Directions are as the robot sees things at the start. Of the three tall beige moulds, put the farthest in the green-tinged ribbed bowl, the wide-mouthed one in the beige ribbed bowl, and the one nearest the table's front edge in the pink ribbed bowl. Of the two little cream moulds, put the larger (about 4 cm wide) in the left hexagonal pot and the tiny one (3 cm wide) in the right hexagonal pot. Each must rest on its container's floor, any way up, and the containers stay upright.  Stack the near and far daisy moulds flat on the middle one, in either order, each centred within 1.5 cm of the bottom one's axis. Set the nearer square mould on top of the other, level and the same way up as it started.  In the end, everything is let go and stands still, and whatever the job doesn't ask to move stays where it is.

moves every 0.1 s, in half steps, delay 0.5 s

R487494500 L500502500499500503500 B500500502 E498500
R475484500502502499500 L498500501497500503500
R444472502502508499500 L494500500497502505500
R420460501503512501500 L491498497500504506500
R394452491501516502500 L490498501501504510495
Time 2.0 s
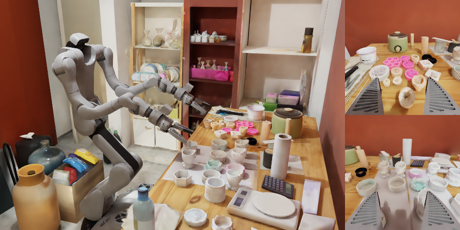C520 R526672633584546471468498405118e381649696 L563670749587542474470503405119e417648806 E500533

R377448478500518500500 L490498501504504511495
R372460458500522500500 L494498500504506511494
R373472441501524502500 L495500497504506513500
R379488420501526502500 L497506497504506513495
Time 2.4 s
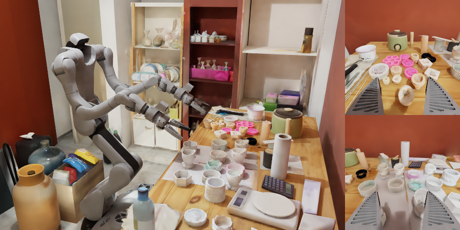C520 R517665634583546468464499407118e377651699 L561671749585545473469501405119e419648806 E500533

R384496404501528502500 L498508494504506513500
R388504396501530502500 L499508496504506513495
R389504393500532500500 L501506496504506513500
R389506393500532500500 L503506497506506513495
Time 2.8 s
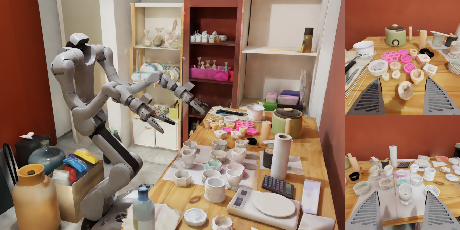C520 R492654626578545456451499413118e369653703 L559671750580553472466501406111e423645807 E500533

R390502391500532500500 L503506495506506513500
R390500391500532500500 L503506497504504513495
R393498392500532500500 L503506497504504513500
R395496392500530500500 L503506495506506513495
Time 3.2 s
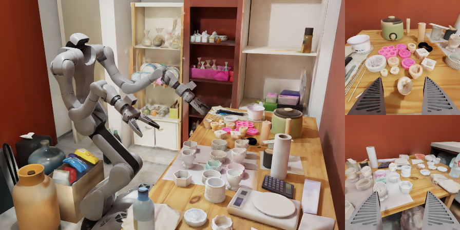C520 R469654605567545441434499425118e366654704 L559673749573562471462501407105e430639807 E500533

R395496392500528500500 L506508504508504512500
R395496392498526501500 L512508523511502513495e550424536
R395496392498526501500 L516504524508502512500
R402494395498522501500 L515500514508502510495
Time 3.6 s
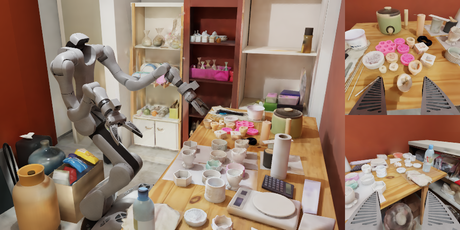C520 R446654583551546427419499442118e366654702 L559675748566569470459500409099e438631809 E500533

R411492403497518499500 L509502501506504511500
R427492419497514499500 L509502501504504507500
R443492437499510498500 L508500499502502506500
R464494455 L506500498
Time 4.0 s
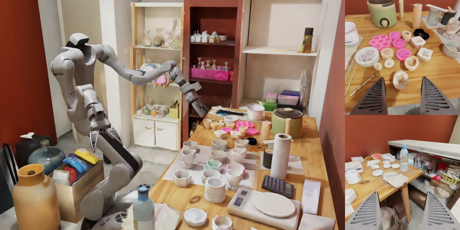C520 R423655560536546419409499459118e369654695 L559678748558576471455500411093e446620814 E500533

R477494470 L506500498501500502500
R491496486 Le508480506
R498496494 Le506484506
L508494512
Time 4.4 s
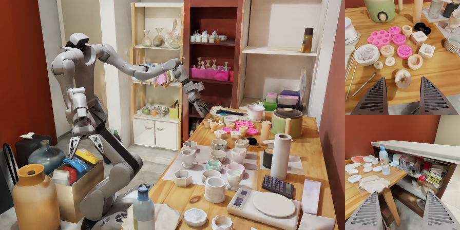C520 R406655544526546415405498470118e369653686 L560679748552581472453501412090e451611813 E500533

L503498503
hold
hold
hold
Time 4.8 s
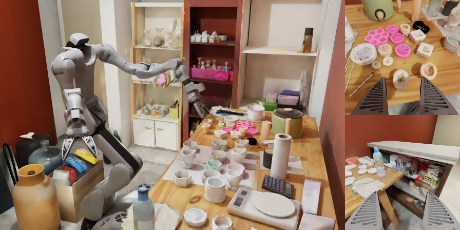C520 R403654540526545415405499470118e368652682 L560679747552581473453500412090e453608813 E500533

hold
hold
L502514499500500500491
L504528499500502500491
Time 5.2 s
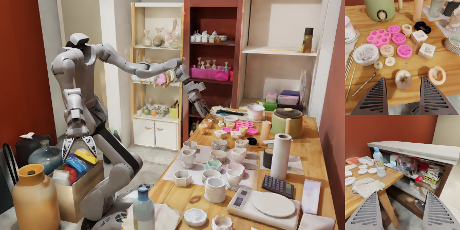C520 R403654540526545415405499470118e368652682 L560679748552581473453500412090e453608813 E500533

L509548497501500502493
L516560499
L515546495
L513532496
L509520497
L506514498
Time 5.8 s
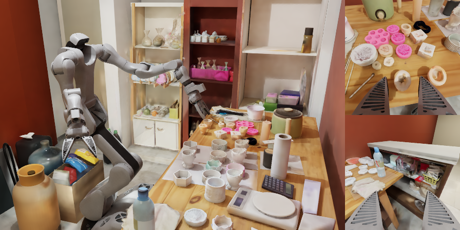C520 R403654540526545415405499470118e368652682 L561684747551581473452500412080e453607812 E500533

L504508499e503490503
L502504499e504492505
L506496506
L503498503
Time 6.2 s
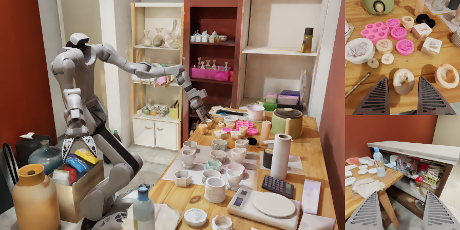C520 R403654540526545415405499470118e368652682 L564692746551581473453500412078e454606810 E500533

hold
hold
hold
hold
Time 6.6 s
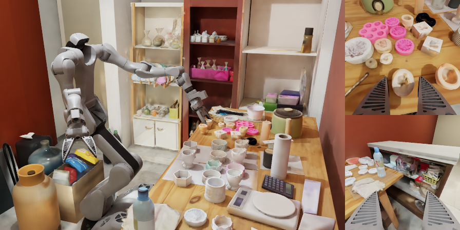C520 R403654540526545415405499470118e368652682 L564692746551581473453501412078e454605809 E500533

L500502500500500500464
L500502500500500500464
L500500500500500500484
L500500500500500500490
L500502500500500500490
L500500500500502500490
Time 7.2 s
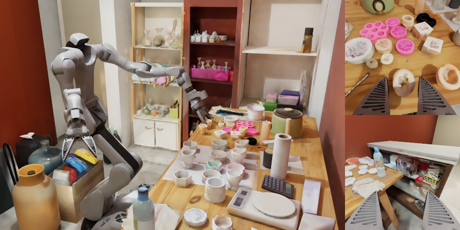C520 R403654540526545415405499470118e368652682 L564692746551581473453501412058e454605809 E500533

L500486500
L500472500
L498440494
L496414489
L488406470499504498490
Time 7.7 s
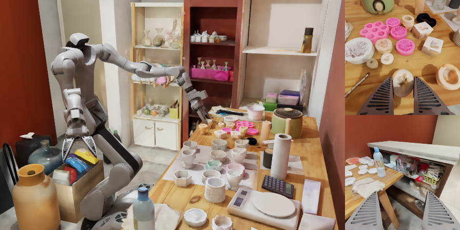C520 R403654540526545415405499470118e368652682 L564692746551581473453500412053e455604809 E500533

L478410453499508498490
L462428424500512500490e509476482
L455440408500514500490e512466479
L451456396500516500490
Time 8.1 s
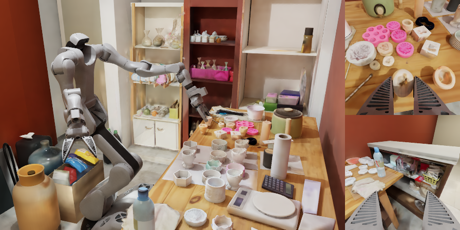C520 R403654540526545415405499470118e368652682 L564682746551582473453501412053e455602810 E500533

L450468392499516498490
L440480381500516500490
L437484380500516500490
L438482383498516501490
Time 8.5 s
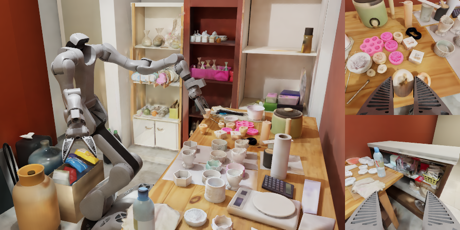C520 R403654540526545415405499470118e368652682 L556668732549582469447500415053e456599807 E500533

L440486387500516500490
L450488405500512500490
L458486419500508500490e499468458
L474492446e502466474
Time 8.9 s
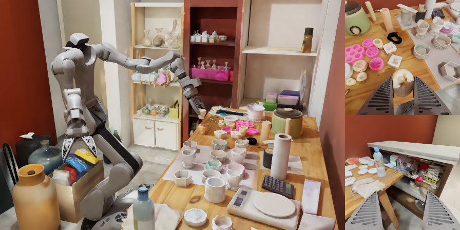C520 R403654540526545415405499470118e368652682 L546663711547581465438501421053e457595798 E500533

L491488467
L498492486
L495498491
hold
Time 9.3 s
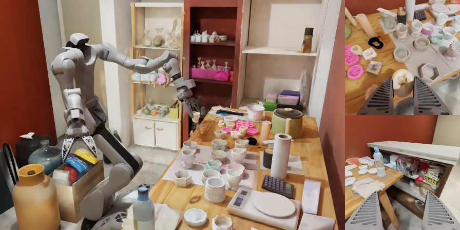C520 R403654540526545415405499470118e368652682 L535661691542582461431501427053e456593789 E500533

hold
B505499500
B510497500
B514496500
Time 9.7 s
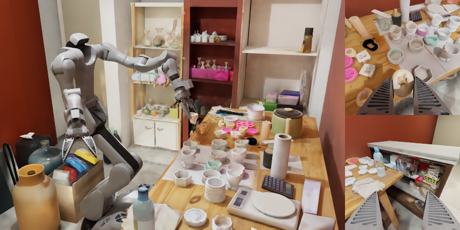C520 R403654540526545415405499470118e369652682 L534660687543581461432501427053e457589786 E500533

B518495500
B520493500
B520493500
B521492500
B521492500
B521492500
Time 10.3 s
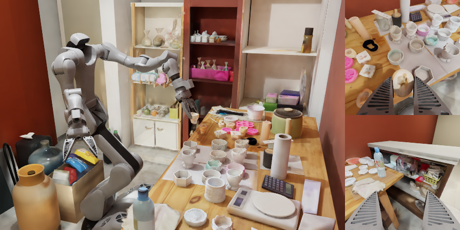C520 R405654539526545415405499470118e370652681 L535660686543581461432501427053e458589785 E500533

B521492500
B521492500
B520492500
B520492500
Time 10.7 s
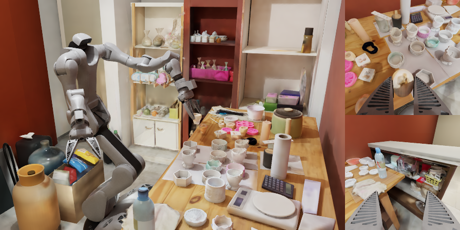C520 R410654536526545415405499470118e375652678 L540660683543581461432501427053e463589782 E500533

B520493500
B521493500
B521493500
B521492500
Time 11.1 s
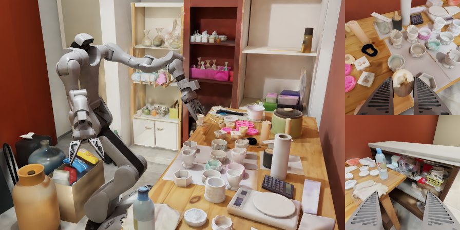C520 R413654533526545415405499470118e378652675 L544660681543581461431501427053e466589779 E500533

B521492500
B521492500
B521492500
B521492500
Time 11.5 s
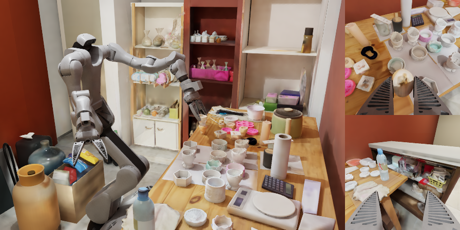C520 R417654531526545415405499470118e382652672 L548660678543581461431501427053e470589776 E500533

B520492500
B520492500
B520492500
B521493500
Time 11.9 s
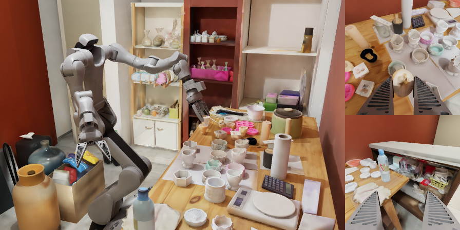C520 R422654528526545415405499470118e387652669 L552660675543581461431501427053e475589773 E500533

B521493500
B521493500
B521492500
B521492500
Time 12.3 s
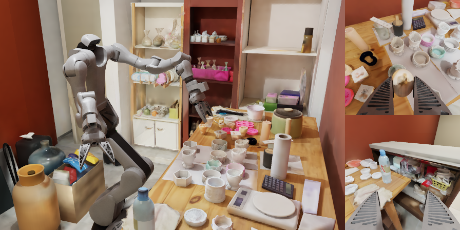C520 R426654525526545415405499470118e391652666 L556660672543581461431501427053e479589770 E500533

B521492500
B521492500
B520492500
B520492500
